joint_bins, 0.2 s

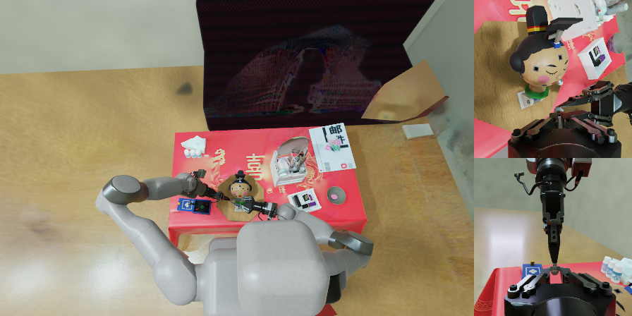R joints -44 48 -36 88 24 22 -18, 364 71 202, 29 94 -20, 95 -27 12, 15. L joints -38 -49 119 -96 -129 23 21, 368 87 212, -10 -66 -74, -28 -70 66, 4. Camera 37 33 1491, 41 0 -91, -3 -100 -2

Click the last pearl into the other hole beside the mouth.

128 127 128 128 128 127 128 25 129 128 128 130 128 129 131 56
